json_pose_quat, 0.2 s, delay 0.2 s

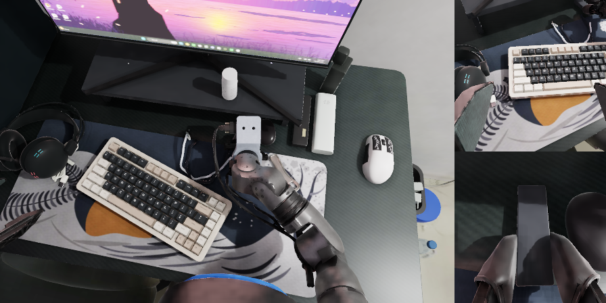R 392 -6 16, 80 6 -59, 8 -100 0, 25. L 163 338 225, 71 -42 -57, -49 -87 3, 82. Camera 90 11 670, 37 3 -93, 8 -100 0
{"right": {"position": [0.392, -0.006, 0.016], "rotation": [0.018, -0.891, -0.034, -0.452], "gripper": 0.025}, "left": {"position": [0.163, 0.338, 0.225], "rotation": [0.131, 0.858, -0.219, 0.446], "gripper": 0.082}}

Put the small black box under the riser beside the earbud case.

{"right": {"position": [0.399, 0.001, 0.015], "rotation": [0.016, -0.889, -0.038, -0.456], "gripper": 0.000}}
